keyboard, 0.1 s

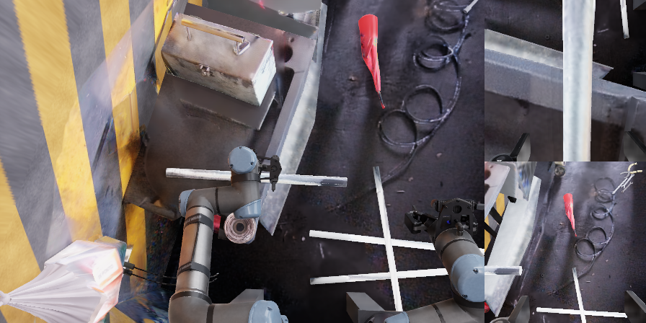R 310 1228 74, 0 88 48, 100 1 -2, 88. L -162 1582 212, 0 100 0, -6 0 -100, 87. Camera 2526, -12 98 16, 99 13 0

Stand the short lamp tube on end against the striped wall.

-
